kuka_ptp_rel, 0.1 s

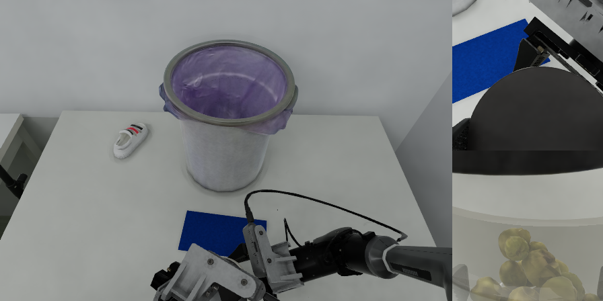R joints 26 96 -31 -89 -58 27, 158 0 84, -15 87 -48, 97 22 9, 80. L joints -91 71 -45 48 52 -83, 131 21 185, 57 -37 -74, -52 -85 3, 83. Camera -8 16 690, 63 -1 -77, 0 -100 2

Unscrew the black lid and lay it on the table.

R: GRIP(39.2)
L: PTP_REL {A1 0.04, A2 0.08, A3 0.12, A4 0.11, A5 -0.12, A6 -0.06}
L: GRIP(42.3)
